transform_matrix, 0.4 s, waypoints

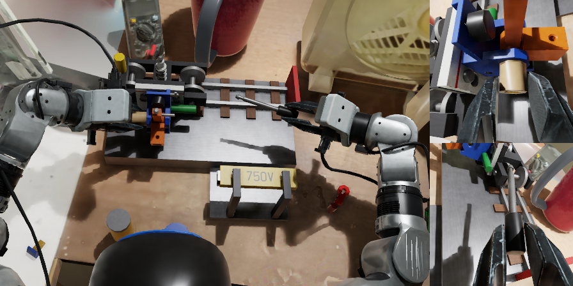R 363 -198 125, 45 82 -35, 86 -31 40, 16. L 369 58 95, 22 -77 -60, -93 3 -38, 22. Camera -3 -2 716, 46 -10 -88, -5 -99 9
right matrix: -0.224 0.863 0.453 0.363 0.482 -0.306 0.821 -0.198 0.847 0.402 -0.347 0.125; gripper: 0.016
left matrix: -0.306 -0.926 0.221 0.369 -0.640 0.028 -0.768 0.058 0.705 -0.376 -0.602 0.095; gripper: 0.022

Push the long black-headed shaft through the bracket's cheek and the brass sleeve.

right matrix: -0.327 0.913 0.242 0.362 0.513 -0.044 0.857 -0.111 0.794 0.405 -0.454 0.105; gripper: 0.000
left matrix: -0.307 -0.926 0.221 0.369 -0.640 0.030 -0.768 0.058 0.704 -0.377 -0.602 0.095; gripper: 0.000
